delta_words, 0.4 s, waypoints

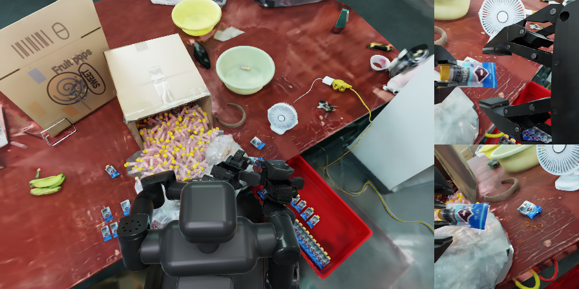R 179 1087 462, -32 61 72, -18 71 -68, 47. L 126 1107 500, 52 65 55, -17 71 -68, 19. Camera 1282, -1 88 47, 100 1 0

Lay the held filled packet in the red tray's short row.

R left 5 down 9 away 12 tipaway 0 open 1 L right 0 tipaway 0 close 11
